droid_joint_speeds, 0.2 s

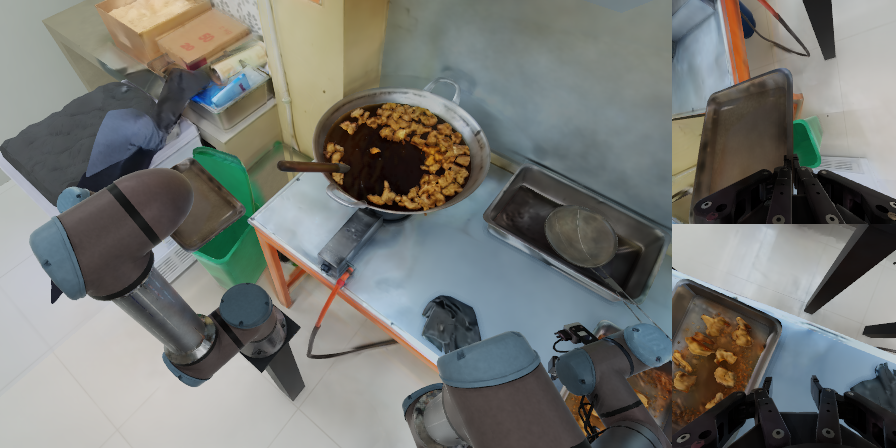R joints 57 -92 133 -131 -91 -54, 389 -401 169, 0 -1 -100, -36 93 0, 52. L joints 173 -79 127 -143 -115 1, 34 773 168, 43 5 -90, -89 16 -42, 4. Camera -119 -67 1189, 42 34 -84, 63 -78 0

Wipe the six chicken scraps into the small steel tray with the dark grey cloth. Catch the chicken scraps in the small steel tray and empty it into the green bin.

[0.00, 0.00, 0.00, 0.00, 0.00, 0.00, 0.40, -0.38, -0.37, 0.44, 0.07, -0.23, -0.45, 1.00]
